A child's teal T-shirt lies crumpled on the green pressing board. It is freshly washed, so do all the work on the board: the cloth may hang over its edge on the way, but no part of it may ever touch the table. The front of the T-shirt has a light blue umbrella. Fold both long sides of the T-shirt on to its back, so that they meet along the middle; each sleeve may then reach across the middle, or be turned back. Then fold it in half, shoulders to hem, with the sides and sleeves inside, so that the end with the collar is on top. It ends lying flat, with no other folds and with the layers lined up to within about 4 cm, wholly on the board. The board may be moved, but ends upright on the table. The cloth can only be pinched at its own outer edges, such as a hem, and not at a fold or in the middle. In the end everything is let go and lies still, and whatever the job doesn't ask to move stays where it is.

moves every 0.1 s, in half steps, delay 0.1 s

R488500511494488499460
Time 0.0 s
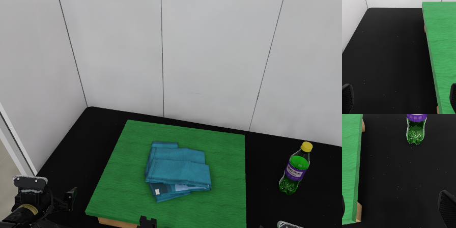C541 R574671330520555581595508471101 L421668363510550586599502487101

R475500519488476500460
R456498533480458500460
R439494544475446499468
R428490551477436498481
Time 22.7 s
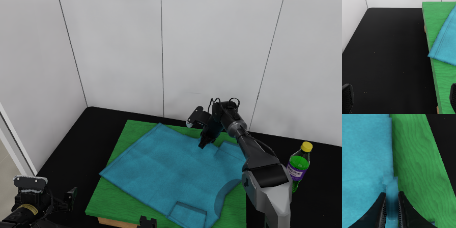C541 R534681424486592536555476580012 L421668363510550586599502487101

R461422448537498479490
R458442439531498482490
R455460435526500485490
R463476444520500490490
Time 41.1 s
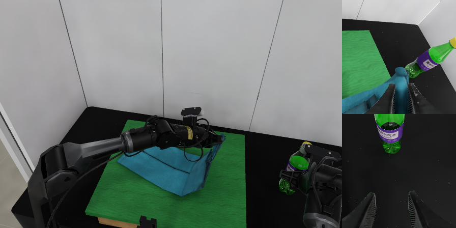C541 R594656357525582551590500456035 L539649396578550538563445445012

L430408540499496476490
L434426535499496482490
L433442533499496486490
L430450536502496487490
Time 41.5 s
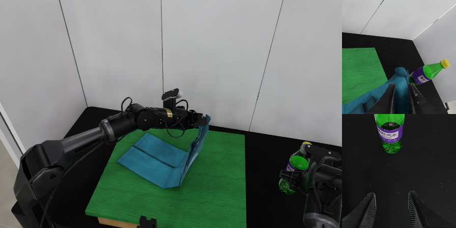C541 R594656357525582551590500456035 L528639405581543540559437449012

L428454537502496487490
L428466538504496489490
L426476537504496491490
L428482537507498493490
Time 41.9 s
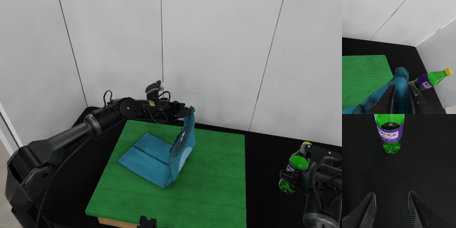C541 R594656357525582551590500456035 L516637412581542542559435452012

L432494536507498495490
L436502535507498497490
L439508532506498497490
L445518529506498499490
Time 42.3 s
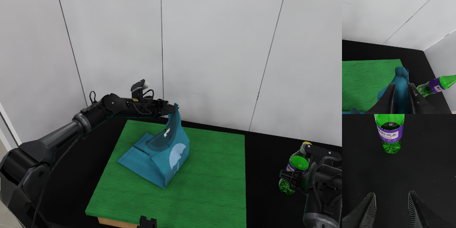C541 R594656357525582551590500456035 L504641420579542544560435454012

L448526526506498499490
L452530526506500499490
L454534523506500499490
L456536525
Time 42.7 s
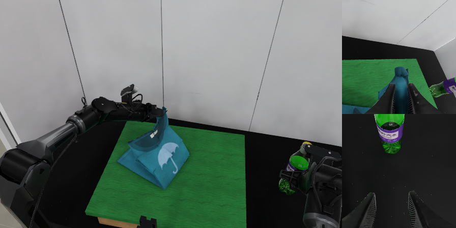C541 R594656357525582551590500456035 L494650425578544546562436455012

L458544526504500497490
L462548526501500494490
L468548523498500492490
L475540519498500492490
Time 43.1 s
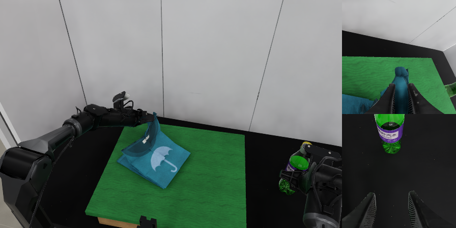C541 R594656357525582551590500456035 L485661430576544547563436457012

L483526516499500494490
L486516513500500490490
L490510512499500486490
L492506510499500486490
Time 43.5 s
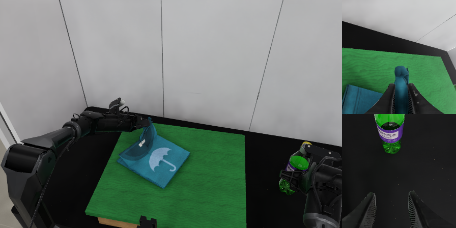C541 R594656357525582551590500456035 L481669433577543547562432460012

L494502509501502485490
L497498507502502487490
L497496507502502489490
L499496506502502489490
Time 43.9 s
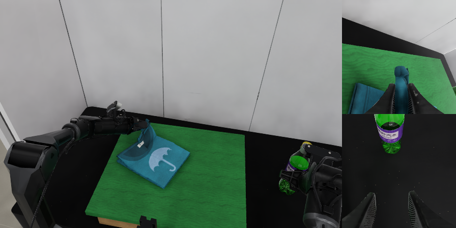C541 R594656357525582551590500456035 L479672434579541546559429462012

L497498507502502489490
L499500504502502491490
L500496502503502493490
L502492502
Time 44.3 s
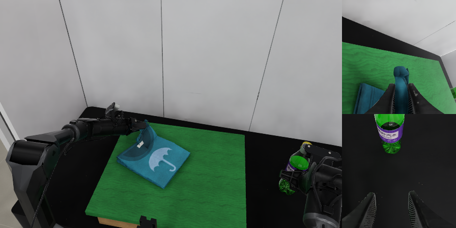C541 R594656357525582551590500456035 L478673435580538546556426463012

L504490501
L504490501
L506490501
L506490501
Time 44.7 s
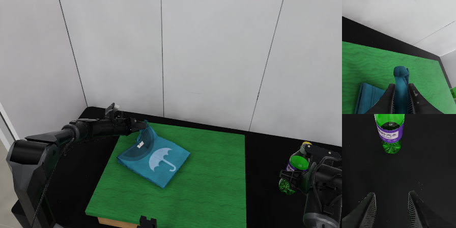C541 R594656357525582551590500456035 L478674435581537546556425463012

L504490501
L502492502
L502494502
L502494502
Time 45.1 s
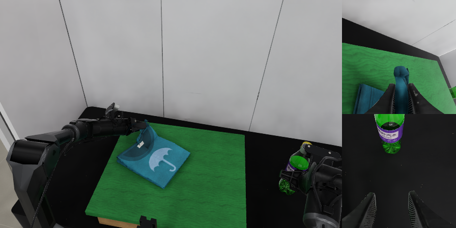C541 R594656357525582551590500456035 L478673435581537546555426462012

L500494502
L500494502
L500496502
L500496502
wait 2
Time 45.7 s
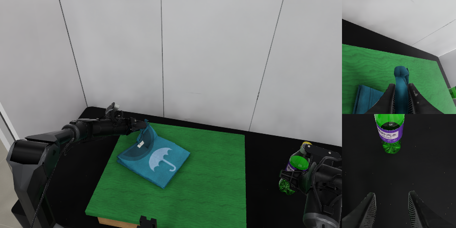C541 R594656357525582551590500456035 L478673435581536546555426462012

hold
hold
hold
L500500500500500500525
L500500498500500500525
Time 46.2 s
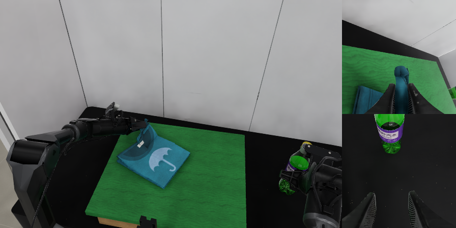C541 R594656357525582551590500456035 L478673435581536546555426462014

L500500498500500500518
hold
hold
hold
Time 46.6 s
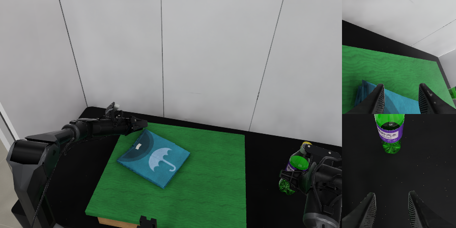C541 R594656357525582551590500456035 L478673435581536546555426462035

hold
L482512512498500502500
L464526523499498504500
L446514537498498502500
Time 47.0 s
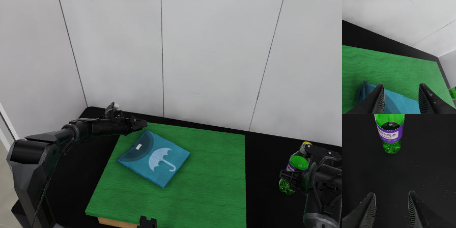C541 R594656357525582551590500456035 L477673436581536546555425462035

L437498543502500500500
L437482510500504508500
L438478475497506517500
L422474436492502534500
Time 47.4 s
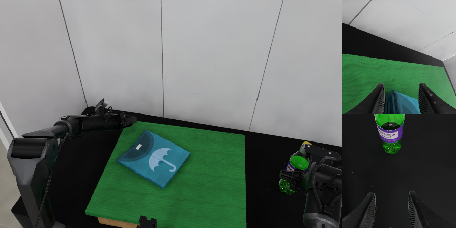C541 R594656357525582551590500456035 L466673441580538547557426463035

L405466411492500544500
L388472398488492553500
L380480395487484558500
L376484396485474560500
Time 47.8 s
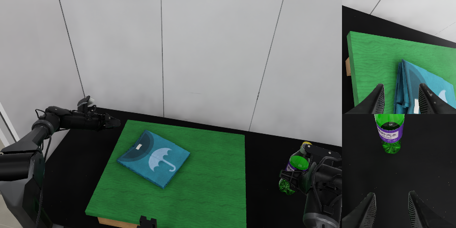C541 R594656357525582551590500456035 L448665426565560547576444467035

L374484398487466560500
L375484402489460557500
L373484404490454555500
L376482406493448550500
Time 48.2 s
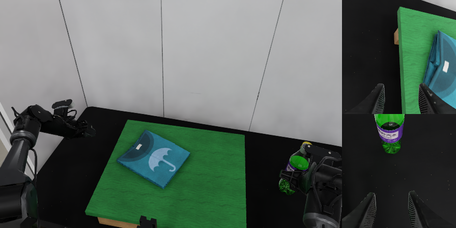C541 R594656357525582551590500456035 L431661411538577551593467482035

L376478408497444547500
L391478419500450541500
L405478431503454534500
L431484450503466524500
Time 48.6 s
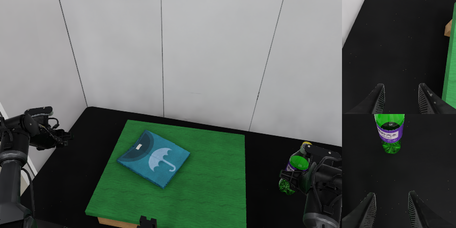C541 R594656357525582551590500456035 L413657396502583556599491509035

L450490465501474516500
L470496481502484510500
L482500491501490506500
L489500498501494504500
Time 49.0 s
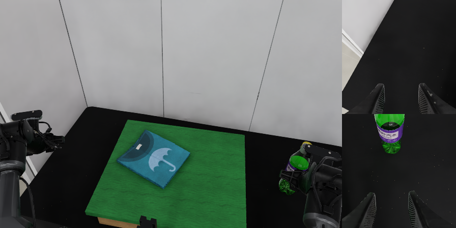C541 R594656357525582551590500456035 L406655391488582556598499522035

L492500500
L494500501
L494500501
L496500501
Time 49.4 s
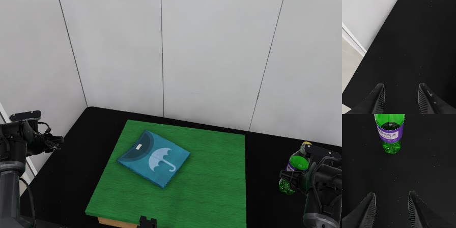C541 R594656357525582551590500456035 L406655390487582555597500523035

hold
L498498502
L499498504
L499498504
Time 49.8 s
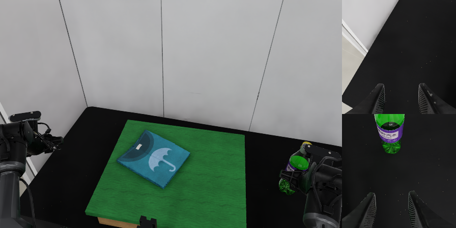C541 R594656357525582551590500456035 L405655390486582555597501524035

hold
hold
hold
hold
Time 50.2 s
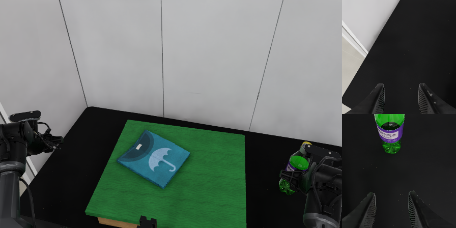C541 R594656357525582551590500456035 L405655390486582556597501524035

hold
hold
hold
hold
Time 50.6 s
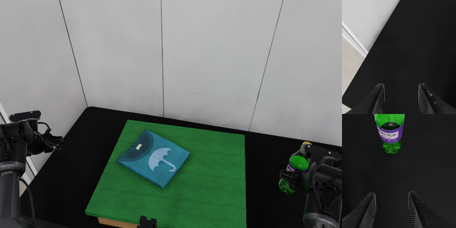C541 R594656357525582551590500456035 L405655391486582556597501524035

hold
hold
hold
hold
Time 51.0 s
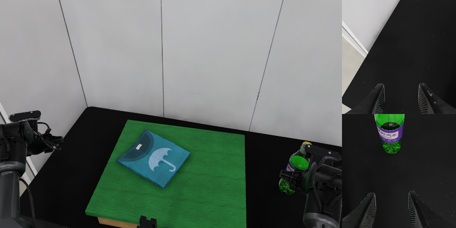C541 R594656357525582551590500456035 L405655391486582556597501524035

hold
hold
hold
hold
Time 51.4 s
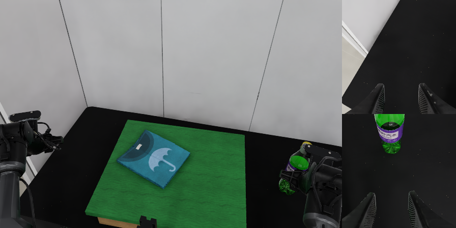C541 R594656357525582551590500456035 L405655391486582556597501524035

done
